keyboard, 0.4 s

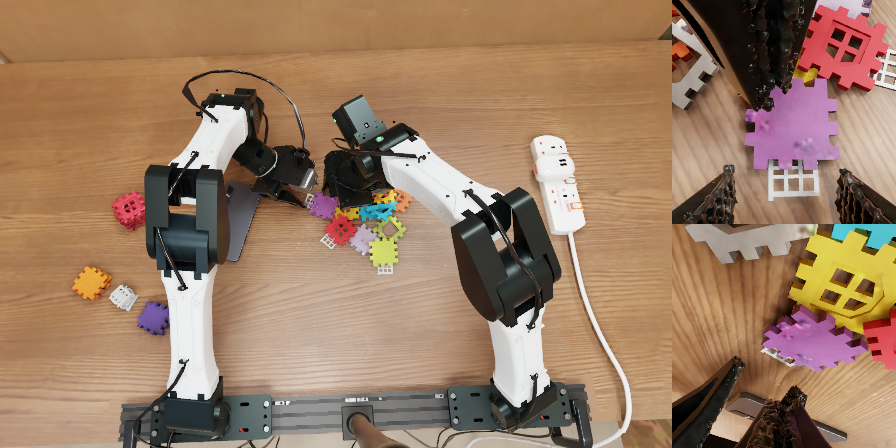R -22 842 361, -48 87 4, 24 18 -96, 0. L -70 875 371, 63 74 -24, -40 4 -91, 46. Camera 908, -1 94 33, 100 1 0

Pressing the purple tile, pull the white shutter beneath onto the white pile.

R> f8
